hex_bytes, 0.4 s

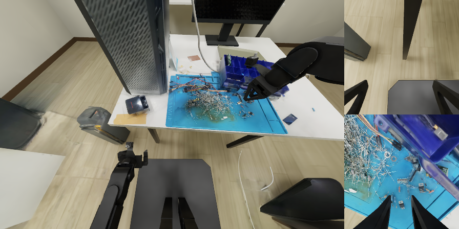R 305 291 248, -8 99 10, 87 2 49, 31. L -194 581 89, 0 76 65, 100 0 -1, 99. Base. Camera 349, 0 87 50, 100 0 0

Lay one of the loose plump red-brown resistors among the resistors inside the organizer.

7A47CE8677B975D844B2A800800800800800800021800800800
